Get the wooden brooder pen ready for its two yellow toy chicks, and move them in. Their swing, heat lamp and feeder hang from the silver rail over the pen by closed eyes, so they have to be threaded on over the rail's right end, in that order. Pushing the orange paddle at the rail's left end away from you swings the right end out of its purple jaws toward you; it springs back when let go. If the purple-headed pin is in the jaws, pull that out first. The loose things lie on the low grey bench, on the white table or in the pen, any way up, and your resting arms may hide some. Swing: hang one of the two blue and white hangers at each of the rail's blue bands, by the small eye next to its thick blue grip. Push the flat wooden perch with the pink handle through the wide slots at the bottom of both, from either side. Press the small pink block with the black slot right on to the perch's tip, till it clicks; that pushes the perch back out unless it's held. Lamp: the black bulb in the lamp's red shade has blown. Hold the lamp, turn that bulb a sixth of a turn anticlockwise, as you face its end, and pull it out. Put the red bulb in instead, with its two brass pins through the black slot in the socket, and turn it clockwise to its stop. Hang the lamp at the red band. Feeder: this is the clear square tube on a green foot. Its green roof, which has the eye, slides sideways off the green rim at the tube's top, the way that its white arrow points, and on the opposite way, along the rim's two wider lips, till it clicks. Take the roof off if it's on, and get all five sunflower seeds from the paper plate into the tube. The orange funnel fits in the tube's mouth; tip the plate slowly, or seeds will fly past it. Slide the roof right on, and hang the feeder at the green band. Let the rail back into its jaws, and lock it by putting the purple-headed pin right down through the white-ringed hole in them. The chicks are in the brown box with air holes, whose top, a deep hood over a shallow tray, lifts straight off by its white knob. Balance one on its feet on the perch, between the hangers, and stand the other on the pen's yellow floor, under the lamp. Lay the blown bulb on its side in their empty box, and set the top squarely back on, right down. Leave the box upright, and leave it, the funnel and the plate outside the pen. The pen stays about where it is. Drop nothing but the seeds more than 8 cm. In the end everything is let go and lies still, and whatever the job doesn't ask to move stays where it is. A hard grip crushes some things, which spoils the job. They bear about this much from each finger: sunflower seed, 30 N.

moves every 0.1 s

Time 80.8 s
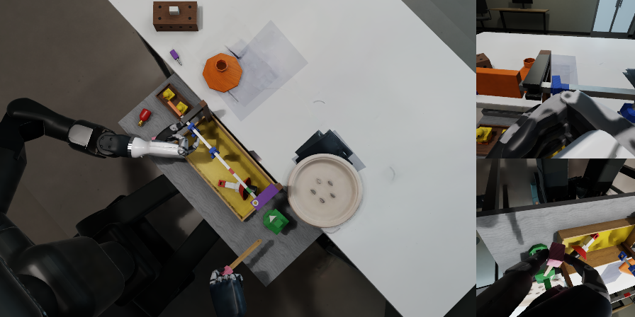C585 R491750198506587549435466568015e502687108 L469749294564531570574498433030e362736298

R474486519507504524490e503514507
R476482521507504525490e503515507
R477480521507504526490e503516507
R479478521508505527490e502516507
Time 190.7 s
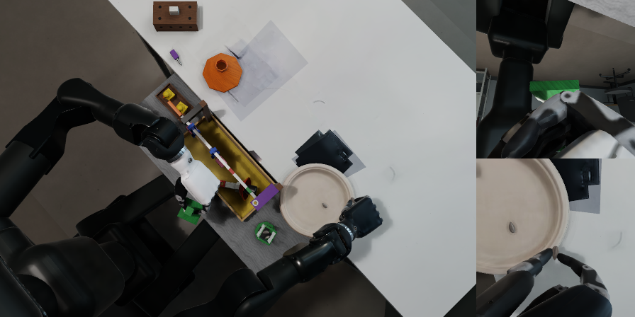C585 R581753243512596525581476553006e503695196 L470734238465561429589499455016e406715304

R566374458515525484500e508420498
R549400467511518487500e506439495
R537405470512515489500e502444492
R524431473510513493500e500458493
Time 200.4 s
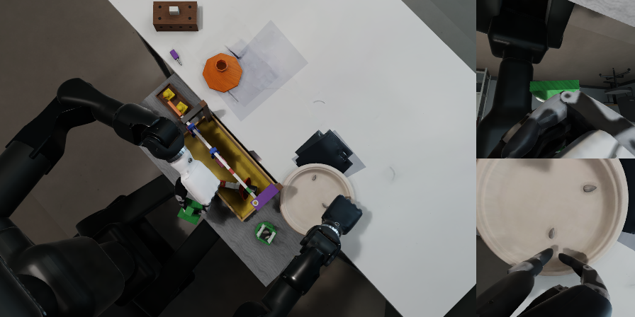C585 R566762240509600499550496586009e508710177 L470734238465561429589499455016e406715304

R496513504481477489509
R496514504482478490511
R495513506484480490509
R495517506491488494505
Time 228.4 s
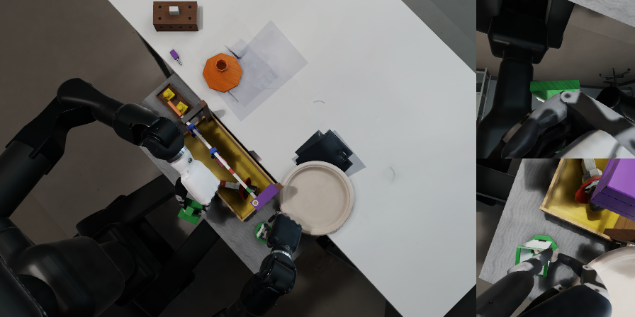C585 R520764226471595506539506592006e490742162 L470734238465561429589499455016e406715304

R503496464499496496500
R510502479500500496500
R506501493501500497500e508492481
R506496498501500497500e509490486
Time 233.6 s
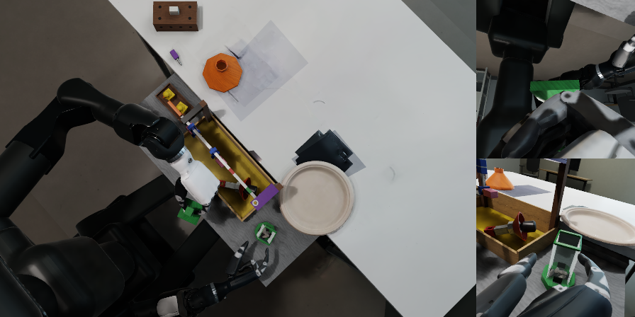C585 R514769210536514592593482467053e416761162 L470734238464560429589499455016e406715304

R506509502507509501500e499499502 Le501500500
R498507508504502503500e501501495 Le501499500
R503506508508508501500
R508510503509512501500
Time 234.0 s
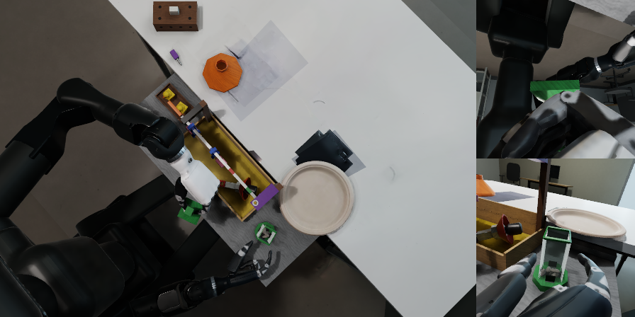C585 R516772210547506588588487454053e417761163 L470735238465560429589499455016e406715304

R500509510507505503500e503500502 Le501500500
R500501512506503501500e506502496
R502503502502503500500
R501504499
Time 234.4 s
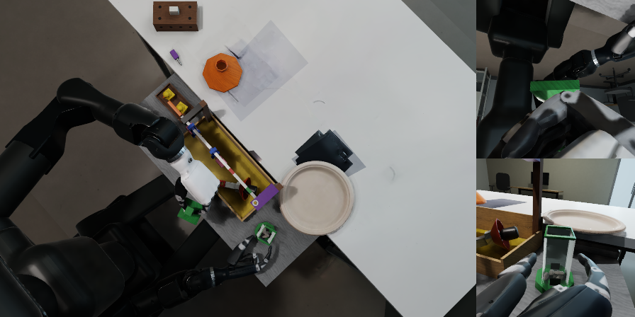C585 R516774214551501586586491449053e417761165 L470735238465560429589499455016e406715304

hold
hold
hold
R505501505
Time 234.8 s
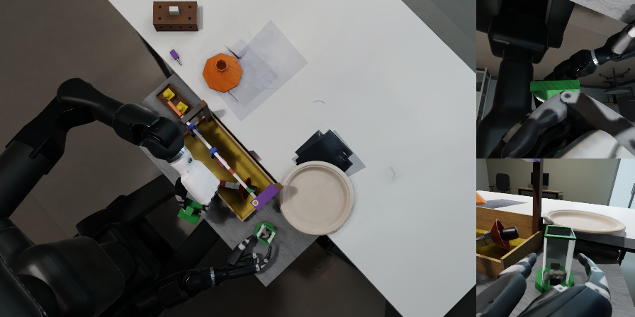C585 R516774214552501586585492449053e418761165 L470735238465560429589499455016e406715304

R510502511499500500500
R510499513
R509497512e518505491
R506499509e517505486
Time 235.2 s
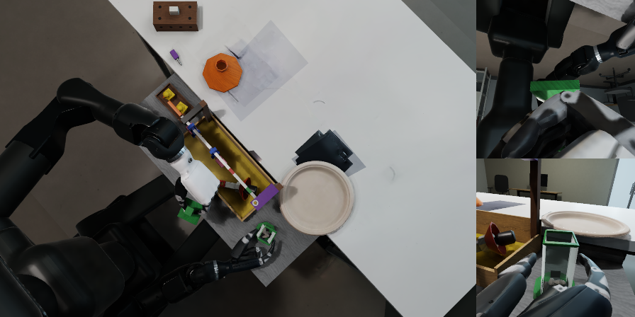C585 R519774219552500586585492449053e422762165 L470735238465560429589499455016e406715304

R506501503
R505501498498500500489
R502501501499500500489
R501500501500500500495
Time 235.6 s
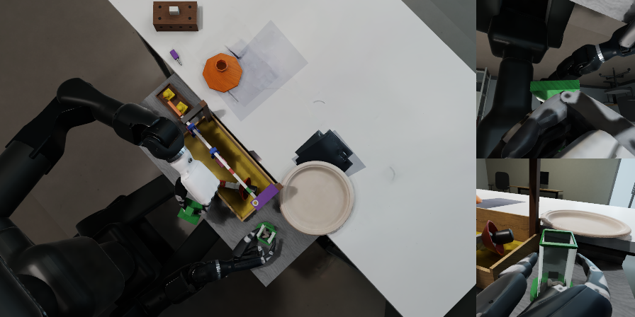C585 R520774219552502586585491449047e425763163 L470735238465560429589499455016e406715304

hold
hold
hold
R500500500500500500460
R500500500500500500460
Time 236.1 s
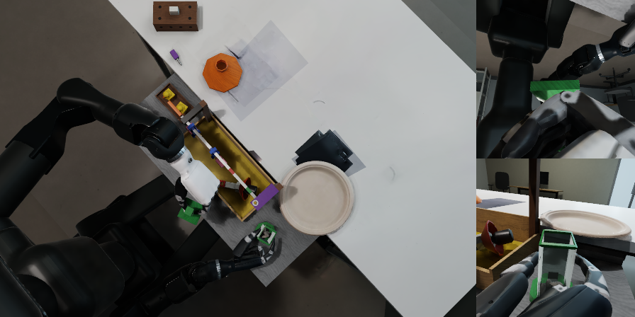C585 R520774219552502586585491449040e425763163 L470735238465560429589499455016e406715304

R500500500500500500465
R500500500500500500465
R500500500500500500465
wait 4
R499489501
R498477502500499500490
R498473501e501501491
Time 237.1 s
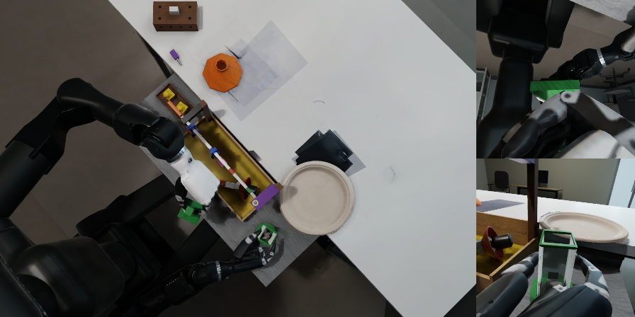C585 R520770219551502586586492449040e424763163 L470735238465560429589499455016e406715304

R498476501e504502489
R501488497
R502495495
R500500497
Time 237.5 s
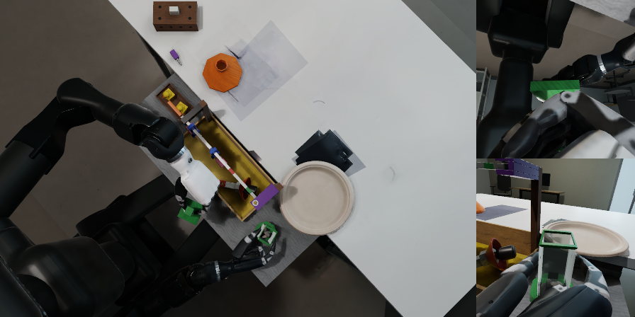C585 R520765220551502586586491450040e425763161 L470735238465560429589499455016e406715304

R500499498
hold
hold
hold
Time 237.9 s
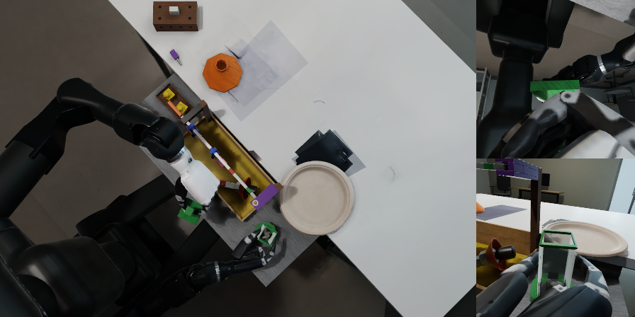C585 R520765219551502586586491449040e425763160 L470735238465560429589499455016e405716304

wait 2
R492496505499495498490 L494504499499496497490
R484492509497490496490 L489507498498492493490
R478488511496485494490 L479513497496488491490
R476488510494484493490e508502470 L474516495494486489490
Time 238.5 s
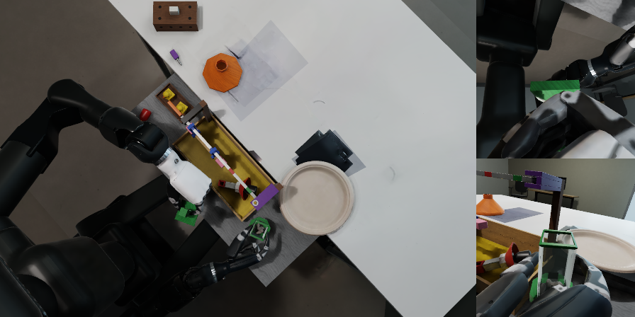C585 R513761224537501593592485463040e426763156 L466737237481561423593487466016e395721304

R475487509493484493490e511501470 L472518496493485489490
R476487508493483493490 L473518497493484490490
R471486514494481491490 L478517501494483492490
R465486522493478489490 L481516504494482493490
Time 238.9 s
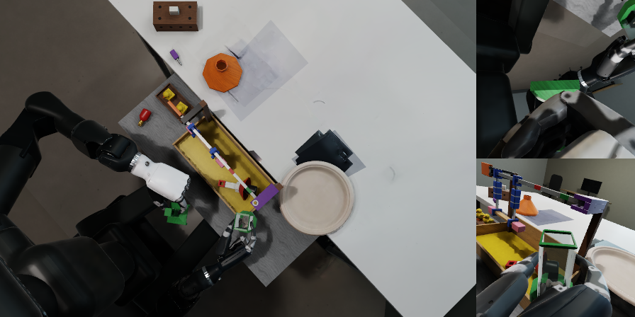C585 R501755231513506599596474489040e430763146 L459742237509556418595470489016e375734300

R463492528494478489490 L488514509495483495490
R464497530495479490490e513501500 L491513511495484497490
R463499534496480490490e511501509 L498510514496482497490e469523472
R463500536497482491490 L501508517496481497490e473525467
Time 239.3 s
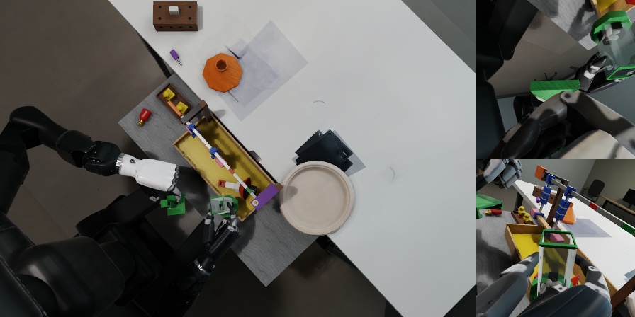C585 R485755243485514598591462519040e435763145 L457747244532552421592464513016e361741292

R467499533498484492490 L502508516494482497490
R474498528498487493490 L503508516495483498490
R483498520499491494490 L503506513497487499490
R488497515500493496490 L502504509498490499490e491517471
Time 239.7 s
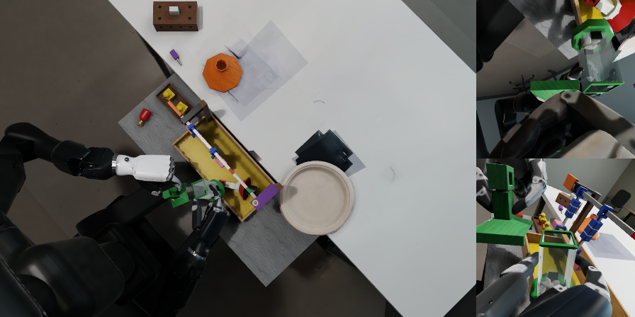C585 R476755252471518594583457534040e439764149 L458749250549547427586462533016e355747283

R494498508500496498490 L501502504499495499490e495514477
R498498504e497500506 L500501499497498500490
R499499502e495500505
R499499502
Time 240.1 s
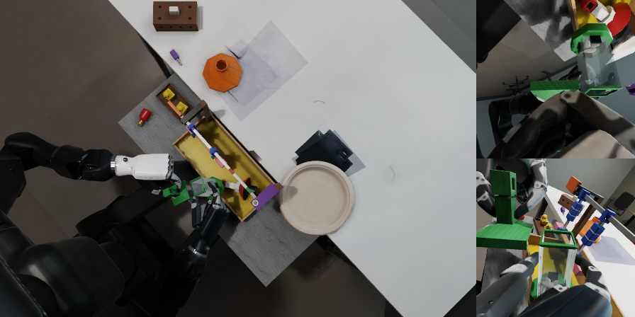C585 R475755253469519593582455536040e439764150 L458750250552546428585462537016e353750278

R498500502
R498501501
hold
hold
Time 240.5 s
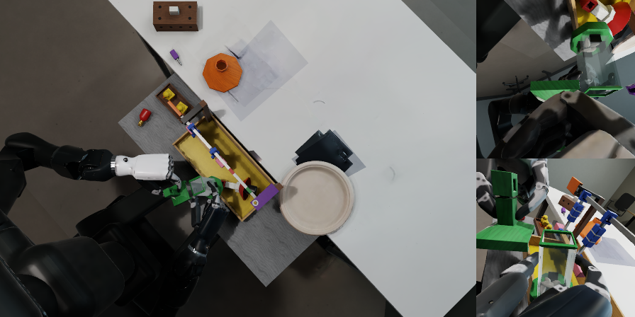C585 R475755254469519593582455536040e439764151 L458750250552546428585462537016e354750278

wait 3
L502499500
L505498501
L507498502
L507497502e509510487
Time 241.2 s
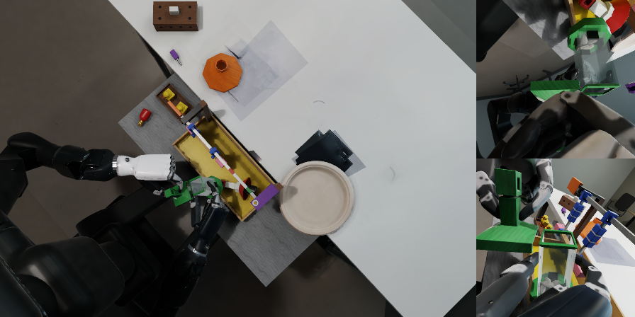C585 R475755254469519593582455536040e439764151 L459749250551546427585462536016e355751278

L506498503e508512482
L506496502
L505498502
L505498503
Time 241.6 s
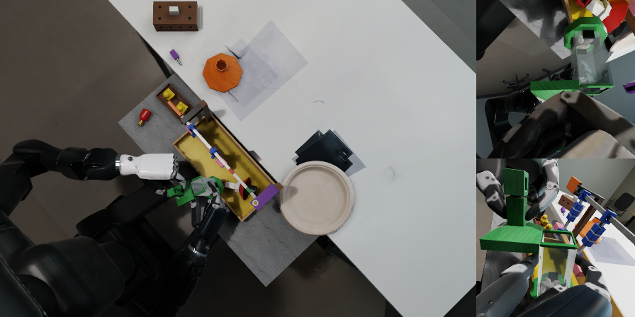C585 R475755254469519593582455536040e439764151 L461748250551545427585463536016e358754273

L505498504e509509485
L506497504e511511481
L506496504
R498500501 L504497504
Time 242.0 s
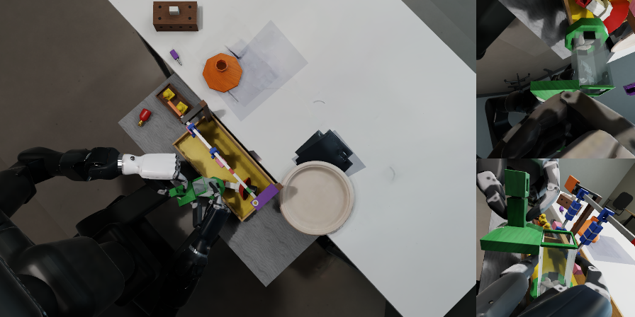C585 R476755253470519594582455535040e439764151 L462748250550546426586464536016e360756269

R497500501 L503497504
R497500501 L502497504
R497500501 L502498504
R497500501 L502498504
R497500501 L502498504
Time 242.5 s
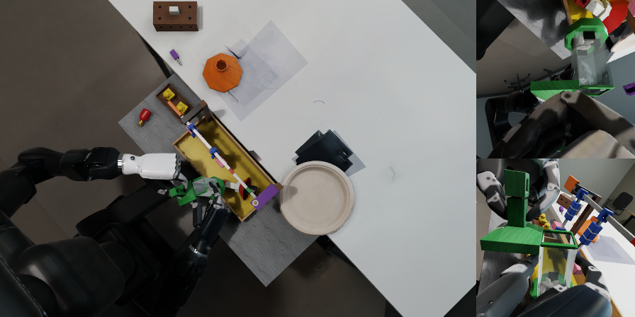C585 R476755253470519594582455535040e439764151 L462748250550546426586464536016e360756269

R497500501 L502498503
R497500501 L502498503
R497500501 L502498503
R497500501 L502498503
R497500501 L502498503
R497500501 L502498503
R497500501 L502498503
R497500501 L496500501
R497500501 L490502498
R497500500 L490502500
L492502501e495505485
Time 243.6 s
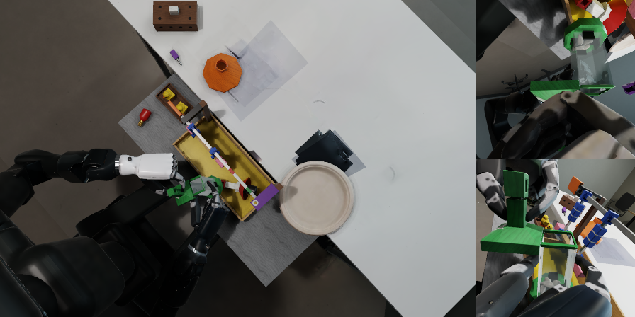C585 R474755254468519593581455537040e439764151 L460748251551546427585462537016e358757267

R503499499 L498500501e503507484
R505499499 L503500501498500501490
R505499499 L504500499
R504500499 L503500499
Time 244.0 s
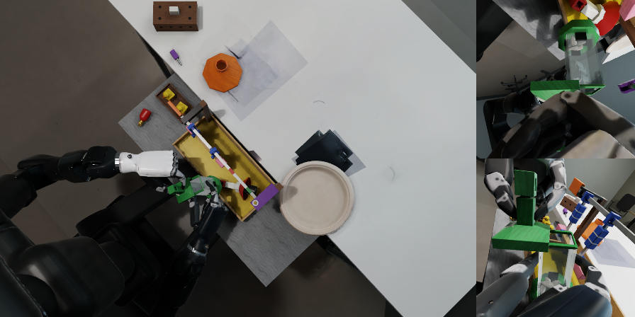C585 R474755254468519593581455537040e439764151 L461747252552546428585462537016e360758264

R503500499 L504500499e511505489
R502500499 L504500499e512506485
L503499498
hold
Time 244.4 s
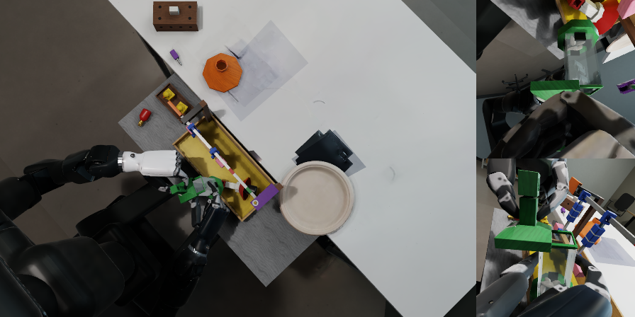C585 R475755254469519593582455536040e439764151 L463747252551545427585463537016e363760261

L499501499
L499501499
L498501498
L499501498
L499501499
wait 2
L502499500
L506498502501501500490
L510496504
L512495505e518502497
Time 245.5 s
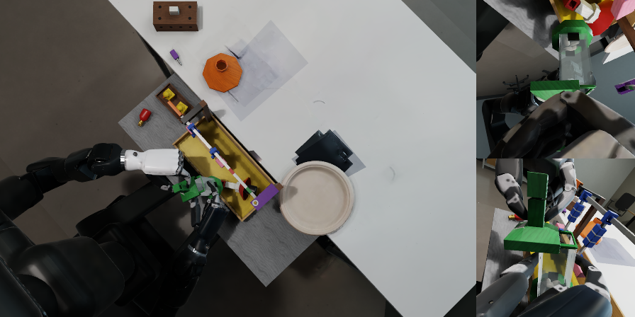C585 R474755254469519593582455536040e439764151 L465746253550546427586463536016e366759262

L512495505e519503493
L512494504
L512494504
L511494504
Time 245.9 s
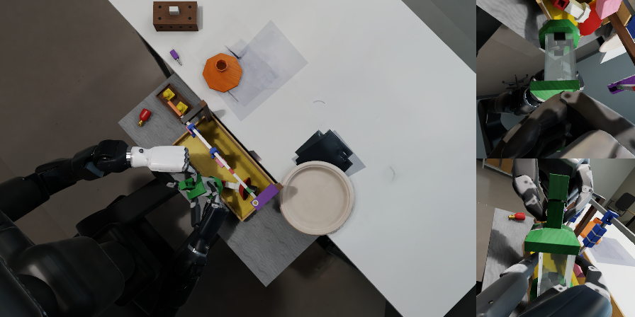C585 R474755254469519593582455536040e439764151 L469744255550546427586462536016e372760261

L511495504e518501496
L512494504e519501493
L509495503
R498501501 L505496503
